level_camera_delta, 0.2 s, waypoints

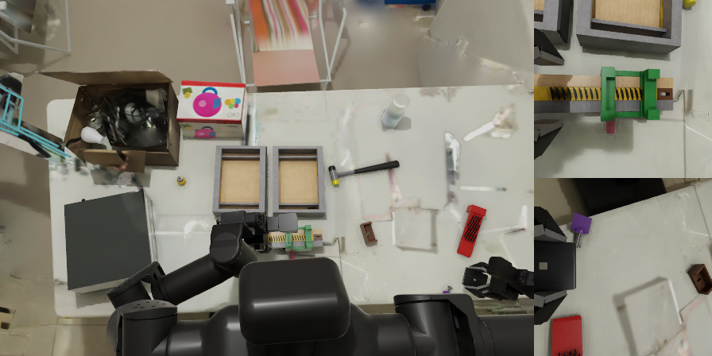R 566 1241 127, -47 86 18, 38 2 93, 52. L -19 1210 246, 28 96 3, 4 2 -100, 59. Camera 1308, -1 94 33, 100 1 0

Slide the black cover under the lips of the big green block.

R467493514494506507459 L489481513509499492488
